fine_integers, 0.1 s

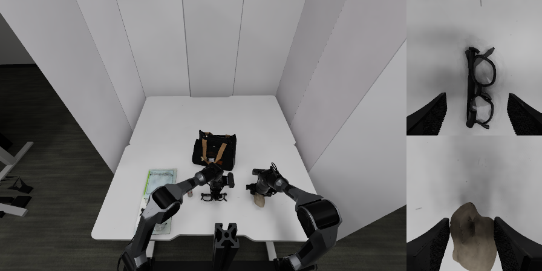R 312 -235 78, 14 -3 -99, -14 -99 1, 51. L 324 -20 74, 7 -8 -99, -100 -1 -7, 70. Camera -126 27 973, 69 2 -72, 1 -100 -2
31152,-23536,7849,31059,-2220,2252,5124,32352,-1986,7392,22167,-22088,1644,6958

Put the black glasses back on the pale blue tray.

31145,-23538,7839,31058,-2219,2249,4070,32378,-2442,6388,22289,-22047,1227,6962
